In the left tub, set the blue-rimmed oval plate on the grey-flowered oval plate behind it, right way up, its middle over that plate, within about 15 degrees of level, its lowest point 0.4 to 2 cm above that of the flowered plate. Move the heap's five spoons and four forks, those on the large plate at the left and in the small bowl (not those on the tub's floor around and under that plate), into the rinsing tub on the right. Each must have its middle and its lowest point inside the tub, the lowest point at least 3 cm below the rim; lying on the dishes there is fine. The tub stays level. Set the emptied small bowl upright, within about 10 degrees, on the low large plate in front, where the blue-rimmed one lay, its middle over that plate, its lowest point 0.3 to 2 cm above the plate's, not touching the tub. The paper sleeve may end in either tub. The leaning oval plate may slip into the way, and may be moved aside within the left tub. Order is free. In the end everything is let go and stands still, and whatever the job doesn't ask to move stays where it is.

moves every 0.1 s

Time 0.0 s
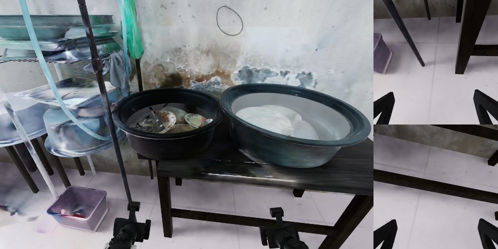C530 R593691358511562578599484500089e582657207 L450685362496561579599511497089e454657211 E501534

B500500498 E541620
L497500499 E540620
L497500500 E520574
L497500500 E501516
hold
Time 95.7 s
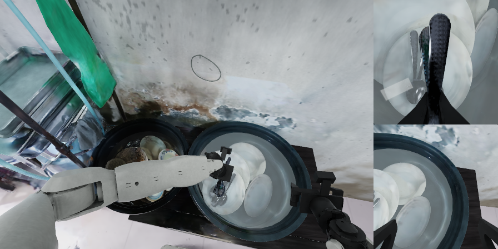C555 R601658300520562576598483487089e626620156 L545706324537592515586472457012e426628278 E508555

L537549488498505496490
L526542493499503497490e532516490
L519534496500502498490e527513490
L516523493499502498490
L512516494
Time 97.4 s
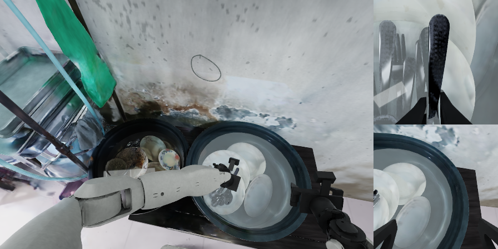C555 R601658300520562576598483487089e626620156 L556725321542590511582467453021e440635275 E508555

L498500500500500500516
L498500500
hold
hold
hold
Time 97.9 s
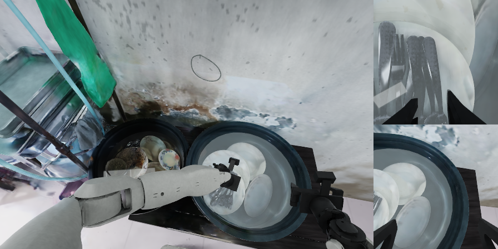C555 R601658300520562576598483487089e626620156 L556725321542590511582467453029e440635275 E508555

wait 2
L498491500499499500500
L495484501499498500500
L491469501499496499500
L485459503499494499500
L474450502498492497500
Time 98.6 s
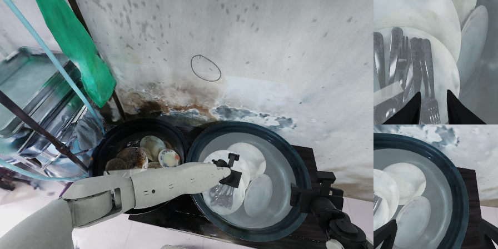C555 R601658300520562576598483487089e626620156 L553711322544589513584465459029e432633274 E508555

L463447503497490497500e456494484
L444463503497489498500e447492478
L433482501496489498500
L424501498496490500500
L420506502496490500500
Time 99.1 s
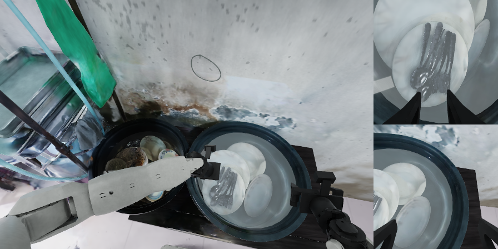C555 R601658300520562576598483487089e626620156 L528697323545588516588459475029e409628265 E508555

L420505506497490499500
L420505506497490499500e448476470
L420505505497489499500e452475469
L421509500497490499500
L425510498496491499500
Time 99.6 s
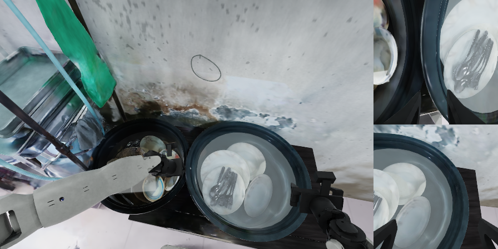C555 R601658300520562576598483487089e625620156 L492699327546587520589455492029e386616253 E508555

L426506502497491499500
L427510505498490499500
L427517504497489500500e475477477
L436532496496489500500e486490477
L448544487496490498500
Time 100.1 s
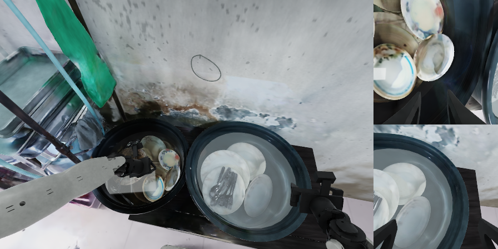C555 R601658300520562576598483487089e625620156 L459706330545586526587451509029e374606244 E508555

L464551481496492498500
L472550484496492499500
L481542489498493499500
L487537492499494498500
L489531492498496498500
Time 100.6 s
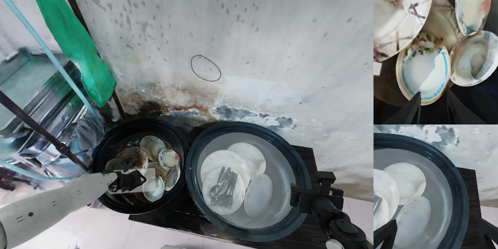C555 R601658300520562576598483487089e625620156 L446727324544585527584450522029e376611239 E508555

L489528493498496499500
L492522494499497500500e509512493
L495517495499497499500e508511493
L498512494
L499508497
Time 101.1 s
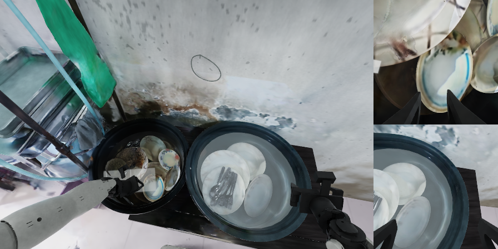C555 R601658300520562576598483487089e625620156 L442737322543586528582450527029e380616237 E508555

L500503500
hold
L502499501
L502499501
L502498501
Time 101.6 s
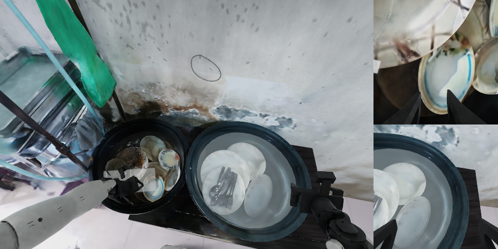C555 R601658300520562576598483487089e625620156 L442738322543586528582449527029e380616237 E508555

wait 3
L500502499
L500505498
L501507498
L502508497499499500500
L502507498
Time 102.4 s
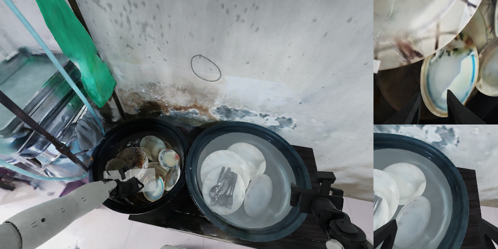C555 R601658300520562576598483487089e625620156 L442740321543586528582449527029e382618237 E508555

L502507498
L501505498
L501505498
L502506499
L502507499499499500500
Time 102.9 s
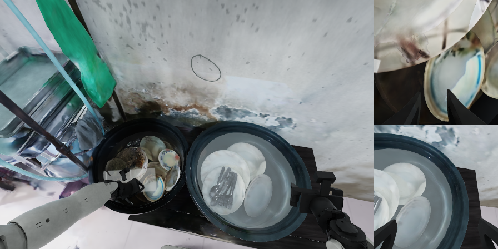C555 R601658300520562576598483487089e625620156 L442743321543586528582450528029e383620237 E508555

L503507498
L503507498
L502508498
L501505499
L502504500
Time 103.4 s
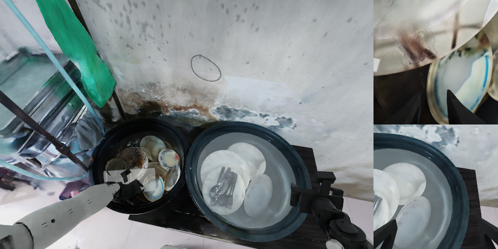C555 R601658300520562576598483487089e625620156 L443747320543586527581450529029e386622237 E508555

L503505502
L503506502
L505506501
L505506501
L504507501
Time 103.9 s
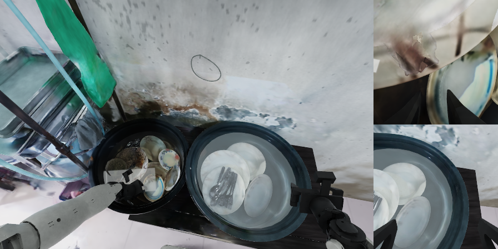C555 R601658300520562576598483487089e625620156 L444750321543586528581450529029e388624238 E508555

L503505501
L502502499
L501501497
L500501497
L499501498
L500500498
hold
L500500498
hold
L499500499499500500471
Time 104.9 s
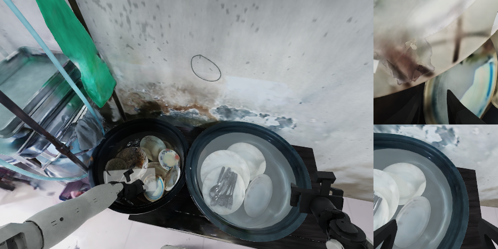C555 R601658300520562576598483487089e625620156 L445750322543586528581449529022e389625239 E508555

L500500499499500500471
L500499501500500500485
L499500500500500501488
L499500499499500501488
L499500499499500501488
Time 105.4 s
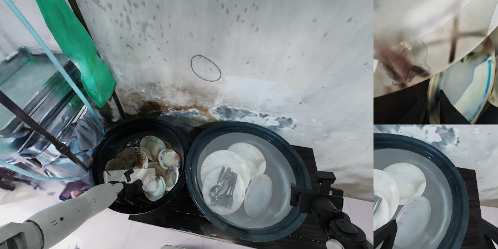C555 R601658300520562576598483487089e625620156 L446750322544585528581449529013e389625239 E508555

hold
hold
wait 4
L499497499
L500494499
L500489500
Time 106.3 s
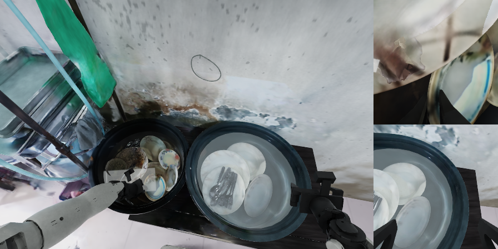C555 R601658300520562576598483487089e625620156 L446749322543586527582450529013e389624239 E508555

L501484500
L503478502
L506475503
L509474504
L510474505
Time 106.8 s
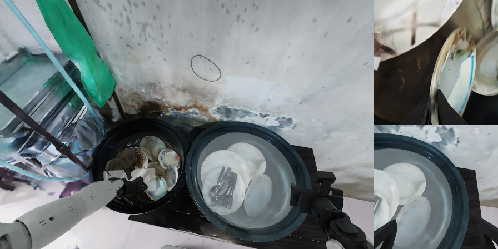C555 R601658300520562576598483487089e625620156 L449740322543587526582451529008e384620238 E508555

L510474506501500498492
L509474505501500499494
L505474503500499500495
L504473502e490490494
L498478502e491491494
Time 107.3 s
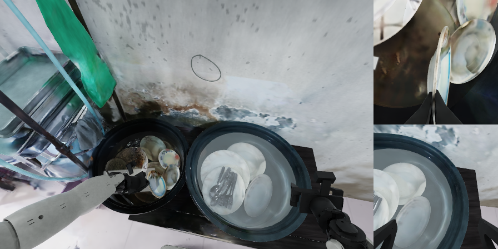C555 R601658300520562576598483487089e625620156 L453728324543586527582450529003e380616237 E508555

L497483501
L497491499
L499494500
L499496502
L500496502
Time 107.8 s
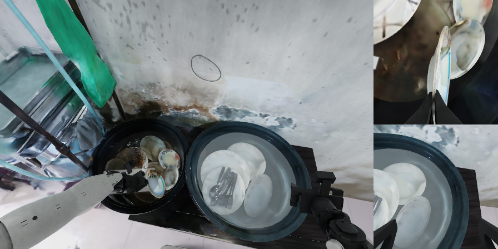C555 R601658300520562576598483487089e625620156 L453726323543587526582451529003e379615236 E508555

L500496503
L500496503
L499497503
L499498502
L499498501
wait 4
L499495503501499499498
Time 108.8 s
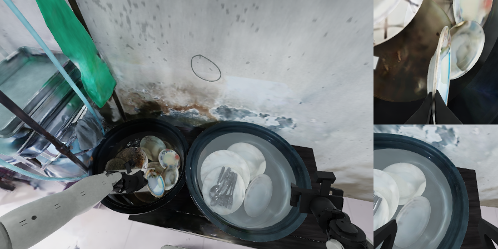C555 R601658300520562576598483487089e625620156 L452725323543586526582451530003e378614236 E508555

L499491506502497498498
L499484515504494497498
L499480520505491496498
L508485529506489494498
L517491535507487493498
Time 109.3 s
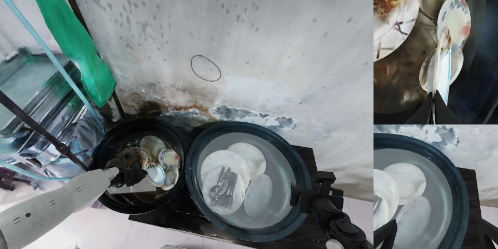C555 R601658300520562576598483487089e625620156 L451718334543581539574443537003e379615236 E508555

L525499536506487494498
L534502535506488493498e536535500
L534505535506489493498e539536500
L531508533506488493498
L525515524504491495498
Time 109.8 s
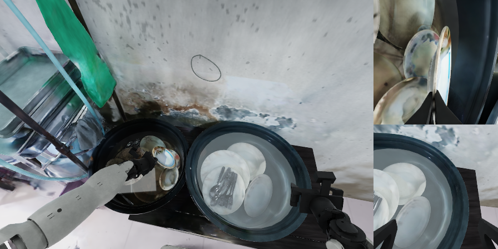C555 R601658300520562576598483487089e625620156 L463720351541572556558432545003e393628237 E508555

L521519520503494496498
L515519516502497498498
L511519512
L508515508
L507512506
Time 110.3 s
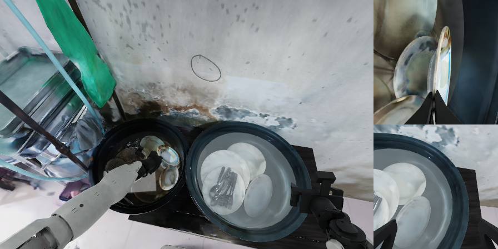C555 R601658300520562576598483487089e625620156 L466729358539570560555430546003e404635241 E508555

L506509502
L506505501
L506501501
L505500501
L504499501
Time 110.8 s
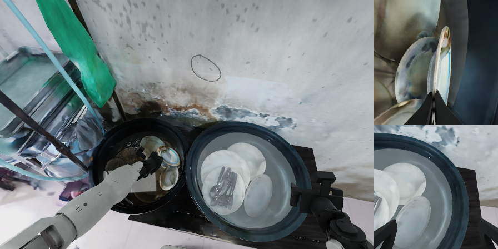C555 R601658300520562576598483487089e625620156 L467731358539570560555430546003e406636242 E508555

L505499500
L505499500
L505499500
L504499500
L502499500
hold
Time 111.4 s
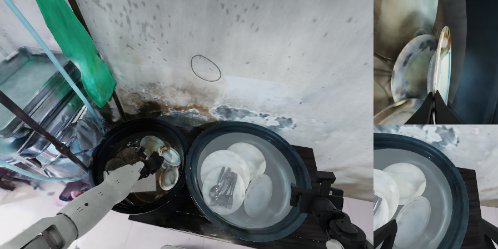C555 R601658300520562576598483487089e625620156 L468731358539570560555430546003e406636242 E508555

hold
hold
L500499500501500500514
L500499500501500500512
L499500499500500500509
hold
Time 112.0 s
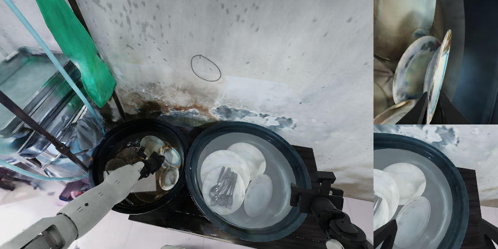C555 R601658300520562576598483487089e625620156 L468731358540569560555429545014e406636242 E508555

hold
hold
L497503499
L494506498
L492513497499501500500
L493518495
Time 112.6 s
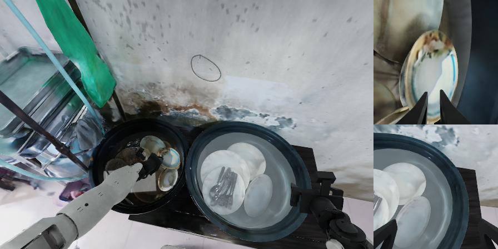C555 R601658300520562576598483487089e625620156 L466735357540569560555429545014e406636242 E508555

L491518493
L492514493500501499500
L489506489
L486499486499501500500
L488489487
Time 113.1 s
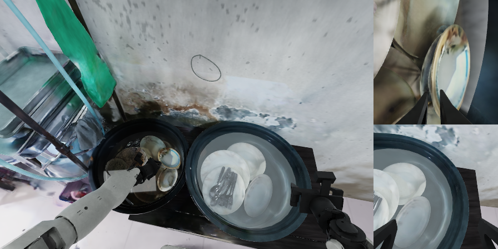C555 R601658300520562576598483487089e625620156 L464739353542569559555429544014e406636241 E508555

L486482491499501500500
L488477496
L490476498499501500500e484491490
L492477497e486491490
L494479494
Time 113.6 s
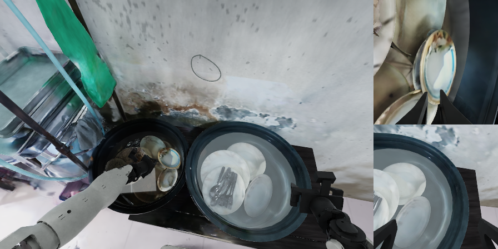C555 R601658300520562576598483487089e625620156 L460727351544569558555429544014e398632236 E508555

L494483491
L492485493499501500500
L492488497
L493490500
L496494500
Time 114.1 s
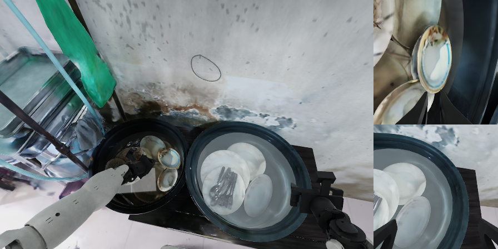C555 R601658300520562576598483487089e625620156 L458722349545569557555429544014e393629234 E508555

L497498499
L497500499
L497500499
L497499500
L497499500
L497499500
L498499500
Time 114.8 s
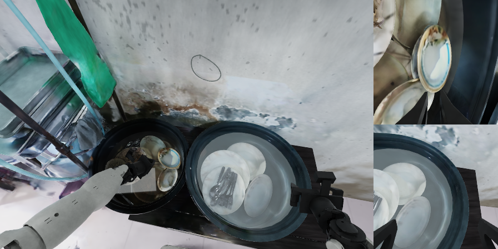C555 R601658300520562576598483487089e625620156 L458722348545570556555429544014e392628234 E508555

hold
hold
hold
L497499499500503502514
L494499499500506503514
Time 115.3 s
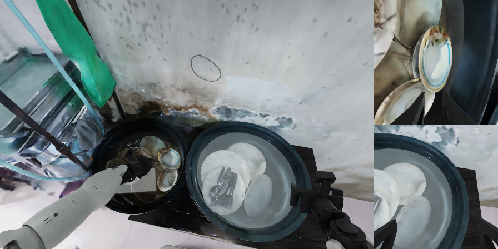C555 R601658300520562576598483487089e625620156 L457722348545570555556430543023e391627234 E508555

L487497498501512507508
L483495498502516510500
L475494499502520513500
L472493499502523514500
L470492500502525514500
